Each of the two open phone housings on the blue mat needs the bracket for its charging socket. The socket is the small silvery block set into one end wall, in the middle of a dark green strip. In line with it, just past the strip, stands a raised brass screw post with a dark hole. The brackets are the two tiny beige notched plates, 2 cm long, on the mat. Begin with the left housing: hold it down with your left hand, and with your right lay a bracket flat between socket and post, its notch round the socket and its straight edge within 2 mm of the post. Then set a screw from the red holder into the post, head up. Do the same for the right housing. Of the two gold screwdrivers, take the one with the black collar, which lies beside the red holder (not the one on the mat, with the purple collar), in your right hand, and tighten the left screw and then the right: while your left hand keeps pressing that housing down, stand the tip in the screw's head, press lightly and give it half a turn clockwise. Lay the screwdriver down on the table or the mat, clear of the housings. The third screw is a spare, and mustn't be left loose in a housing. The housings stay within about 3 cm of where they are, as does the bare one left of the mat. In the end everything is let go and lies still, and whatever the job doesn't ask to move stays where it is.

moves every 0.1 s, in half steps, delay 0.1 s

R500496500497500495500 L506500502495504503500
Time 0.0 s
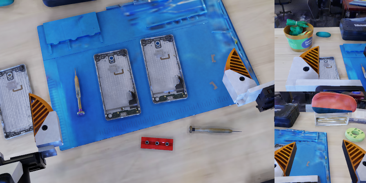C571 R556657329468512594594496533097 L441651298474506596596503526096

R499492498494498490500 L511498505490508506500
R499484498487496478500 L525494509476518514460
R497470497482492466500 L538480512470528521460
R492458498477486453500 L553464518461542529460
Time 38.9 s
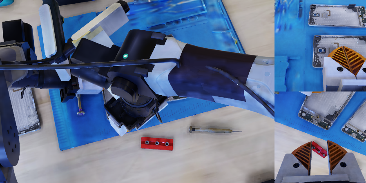C571 R504682297502600499561500579028 L487691328586547519522500402000

R527512470501406502492 L493518496496500509500
R515514481501434502492 L493518496496500509500
R503520490502462501494 L493518496496500509500
R498524493500478500500 L493518496496500509500
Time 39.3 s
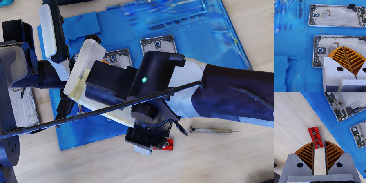C571 R508682292501600499525501597018 L487691328586547519522500402000

R497524497501490498500 L493518496496500509500
R498522499 L493518496496500509500
R500520500 L493518496496500509500
R504520499 L493518496496500509500
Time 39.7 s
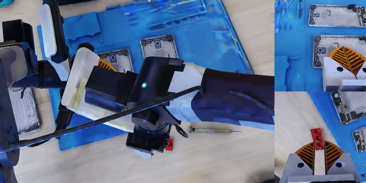C571 R507682291500600500521500598018 L487691328586547519522500402000

R506520500 L493518496496500509500
R506520500 L493518496496500509500
R504518501 L493518496496500509500
R502514501 L493518496496500509500
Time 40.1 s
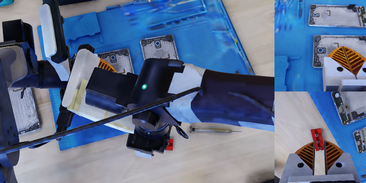C571 R507683291500600500521500598018 L487691328586547519522500402000

R502512501 L493518496496500509500
R504508501 L493518496496500509500
R502504501 L493518496496500509500
L493518496496500509500
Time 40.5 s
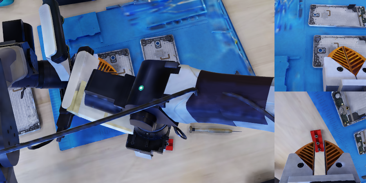C571 R507685291502600499521500598018 L487691328586547519522500402000

L493518496496500509500
L493518496496500509500
R498504499 L493518496496500509500
R495506497 L493518496496500509500
R491516496 L493518496496500509500
R489520493 L493518496496500509500
R489520495 L493518496496500509500
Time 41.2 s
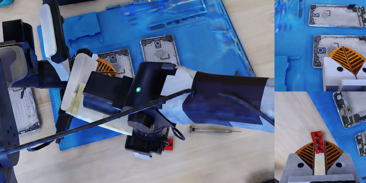C571 R507687291502600499520500598018 L487691328586547519522500402000

R493520496 L493518496496500509500
R494518498 L493518496496500509500
R494516498 L493518496496500509500
R494514498 L493518496496500509500
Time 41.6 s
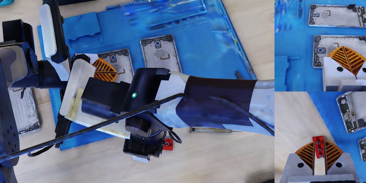C571 R506690290503600499519500598018 L487691328586547519522500402000

R494510500 L493518496496500509500
R496508501 L493518496496500509500
R498506499 L493518496496500509500
R500504500 L493518496496500509500
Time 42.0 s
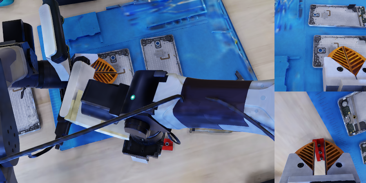C571 R506692290502600499519500598018 L487691328586547519522500402000

L493518496496500509500
L493518496496500509500
L493518496496500509500
R500500500499504502495 L493518496496500509500
R500500500500504500495 L493518496496500509500
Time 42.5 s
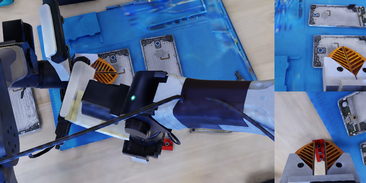C571 R506692290502600500519500598017 L487691328586547519522500402000

R500500500500502500495 L493518496496500509500
R498498499499502502495 L493518496496500509500
R499498498499500502495 L493518496496500509500
R499498498499500502495 L493518496496500509500
